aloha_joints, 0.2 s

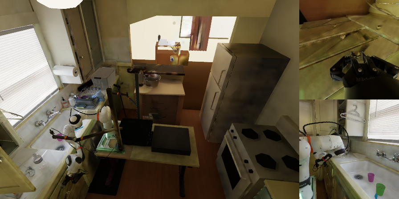R joints 16 83 61 -104 -136 119 147, 259 655 -147, 47 40 -78, -2 89 45, 30. Camera -690 1269 1427, 10 -81 -57, -99 -13 0
[0.278, 1.455, 1.057, -1.818, -2.366, 2.082, 2.572, 0.35]

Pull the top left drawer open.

[0.294, 1.468, 1.065, -1.819, -2.338, 2.082, 2.559, 0.00]
